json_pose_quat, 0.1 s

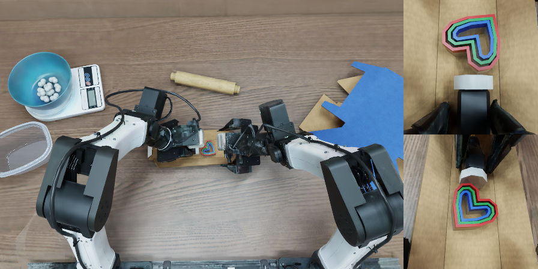R 315 -34 38, 15 75 -65, 96 4 27, 90. L 322 64 17, 1 -56 -83, -100 -4 2, 29. Camera 26 22 900, 36 0 -93, -2 -100 -1
{"right": {"position": [0.315, -0.034, 0.038], "rotation": [0.203, -0.588, -0.692, -0.365], "gripper": 0.090}, "left": {"position": [0.322, 0.064, 0.017], "rotation": [0.211, 0.689, -0.662, 0.207], "gripper": 0.029}}

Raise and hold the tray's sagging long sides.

{"right": {"position": [0.337, -0.036, 0.044], "rotation": [0.218, -0.596, -0.683, -0.362], "gripper": 0.091}, "left": {"position": [0.317, 0.068, 0.011], "rotation": [0.211, 0.693, -0.662, 0.194], "gripper": 0.028}}
